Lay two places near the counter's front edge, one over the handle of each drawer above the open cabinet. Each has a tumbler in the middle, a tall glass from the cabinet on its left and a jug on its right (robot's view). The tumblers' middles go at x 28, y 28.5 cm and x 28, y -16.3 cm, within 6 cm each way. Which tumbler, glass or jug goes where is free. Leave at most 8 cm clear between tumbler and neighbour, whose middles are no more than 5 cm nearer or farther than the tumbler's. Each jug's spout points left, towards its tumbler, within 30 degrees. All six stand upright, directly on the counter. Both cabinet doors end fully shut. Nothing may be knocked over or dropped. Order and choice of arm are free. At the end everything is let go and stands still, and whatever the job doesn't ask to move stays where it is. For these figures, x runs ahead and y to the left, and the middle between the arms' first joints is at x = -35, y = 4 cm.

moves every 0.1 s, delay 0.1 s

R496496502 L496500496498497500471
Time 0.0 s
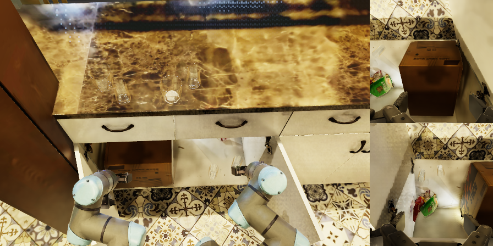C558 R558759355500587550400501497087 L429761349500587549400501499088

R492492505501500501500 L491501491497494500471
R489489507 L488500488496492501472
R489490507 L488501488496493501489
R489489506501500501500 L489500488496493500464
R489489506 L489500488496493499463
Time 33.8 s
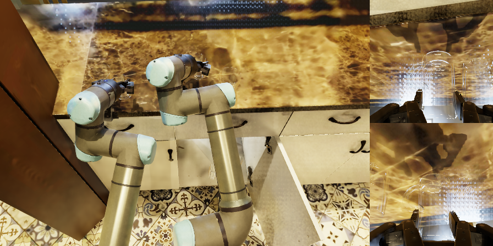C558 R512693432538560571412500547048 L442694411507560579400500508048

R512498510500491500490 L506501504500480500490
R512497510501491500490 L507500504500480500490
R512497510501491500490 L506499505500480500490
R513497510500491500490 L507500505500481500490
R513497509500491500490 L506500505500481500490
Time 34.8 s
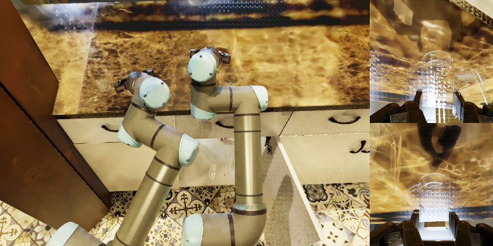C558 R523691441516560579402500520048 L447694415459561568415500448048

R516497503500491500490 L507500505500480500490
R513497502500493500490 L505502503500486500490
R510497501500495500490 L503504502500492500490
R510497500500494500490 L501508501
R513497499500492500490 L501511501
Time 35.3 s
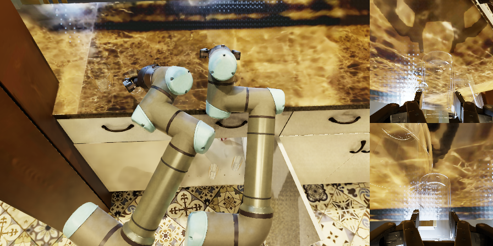C558 R529690443506560580400500507048 L449695416444561557429500430048

R516498499500491500490 L501511500
R516498498500491500490 L500508499
R516498498500492500490 L500505499
R516498497500491500490 L500503499
R515498496500492500490
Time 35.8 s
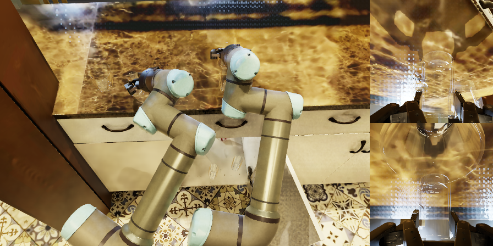C558 R536689442495560580400500494048 L449699416444561556429500430048

R515499495500492500490 L500500500500500500539
R515499494500492500490 L500500500500500500539
R516499494500492500490 L500500500500500500539
R515499493500492500490 L500500500500500500532
R514499492500492500490 L503496496500500500519
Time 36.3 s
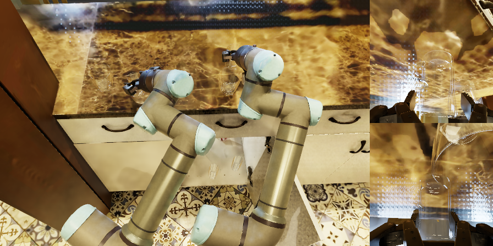C558 R543689440484560579402500481048 L449699416444561556429500430075

R513499491501492500490 L506493493500500500506
R513500491500492500490 L509490490
R513501490500492500490 L509490491
R513500490500492500490 L510491492
R513502490500492500490 L510491492
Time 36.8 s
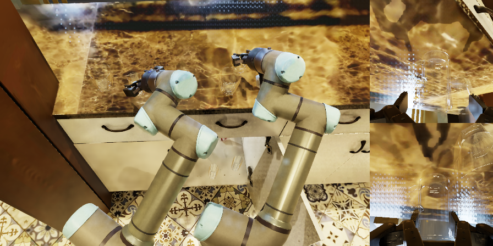C558 R549689436474560576405500468048 L452695413444561556429500430088

R512502489500492500490 L510491492
R511502488500492500490 L501491495499504500500
R510501487501492500490 L493492499499507500500
R510503488500492500490 L487493500499510499500
R510503487500491500490 L486493500499509499500
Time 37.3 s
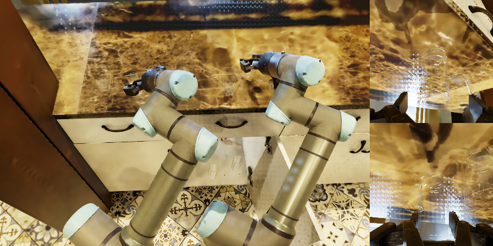C558 R554690431465559572410499456048 L453691411448561559425500434088

R509503487500491500490 L485495500498510499500
R510505488500491500490 L485495500498509499500
R509505488500492500490 L485495500499510499500
R509504488500492500490 L485496500499509499500
R509505487500492500490 L484499500498509499500
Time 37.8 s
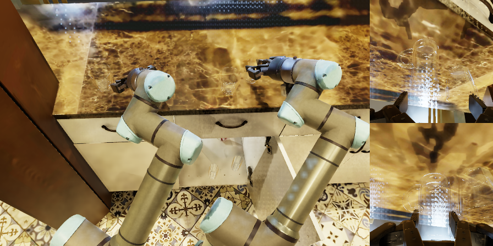C558 R557692425455559567417500444048 L447688411458563565416500446088

R509505487500492500490 L484499500498509499500
R509505487500492500490 L484499500499509499500
R506505491500494500490 L487500500499508500500
R504505495500496500490 L490501500499506500500
R502509498 L489502500499506500500
